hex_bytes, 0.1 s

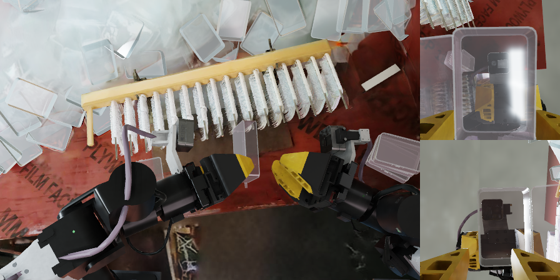R 34 666 190, -87 -31 39, -32 95 5, 33. L -34 660 183, 86 30 42, 36 -93 -7, 58. Camera 933, -11 94 33, 99 12 0

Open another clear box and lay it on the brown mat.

7FD82488A7FF808815A89800800800800800800868
